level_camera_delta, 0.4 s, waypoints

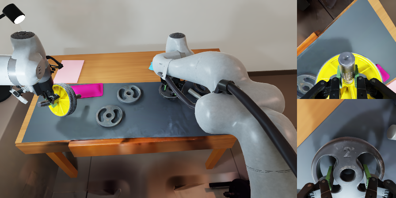R 121 828 726, 1 100 -4, 81 -3 -59, 60. L -444 696 540, -12 99 -4, -82 -7 57, 25. Camera 859, -1 78 63, 100 1 0

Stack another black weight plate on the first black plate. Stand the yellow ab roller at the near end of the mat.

R499455505504501501460 L500503498500500500475
